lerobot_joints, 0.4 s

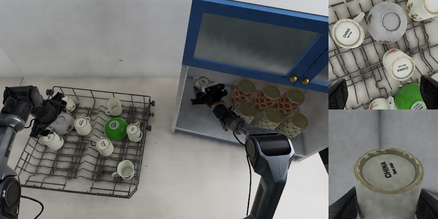R joints 2 125 -67 -22 -38 13, 567 -236 134, 93 26 -26, 27 -96 0, 59. L joints 5 103 -85 1 66 -61, 391 335 189, 21 4 -98, 89 -43 18, 81. Camera 11 -2 871, 52 -7 -85, -6 -100 4
{"right_j1.pos": 2.1, "right_j2.pos": 125.0, "right_j3.pos": -67.0, "right_j4.pos": -22.1, "right_j5.pos": -37.7, "right_j6.pos": 13.1, "right_grip.pos": 59, "left_j1.pos": 4.8, "left_j2.pos": 103.4, "left_j3.pos": -84.9, "left_j4.pos": 1.1, "left_j5.pos": 65.7, "left_j6.pos": -61.3, "left_grip.pos": 82}

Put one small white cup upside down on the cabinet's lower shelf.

{"right_j1.pos": 3.1, "right_j2.pos": 133.5, "right_j3.pos": -81.9, "right_j4.pos": -23.5, "right_j5.pos": -32.2, "right_j6.pos": 16.0, "right_grip.pos": 41, "left_j1.pos": 12.0, "left_j2.pos": 105.0, "left_j3.pos": -82.1, "left_j4.pos": 3.0, "left_j5.pos": 66.0, "left_j6.pos": -58.2, "left_grip.pos": 82}
